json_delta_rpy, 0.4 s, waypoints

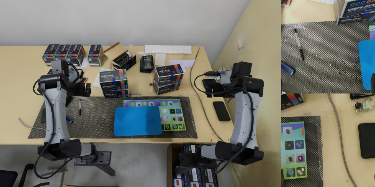R 274 -360 311, 49 -2 -87, -2 -100 1, 98. L 270 352 306, 47 0 -88, -2 -100 -1, 98. Camera -169 30 925, 57 1 -82, 2 -100 0

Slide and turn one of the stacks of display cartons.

{"right": {"position": {"x": 22.6, "y": 11.6, "z": -28.9}, "rotation": {"roll": 0.2, "pitch": -2.8, "yaw": 1.6}, "grip": 0.37}}
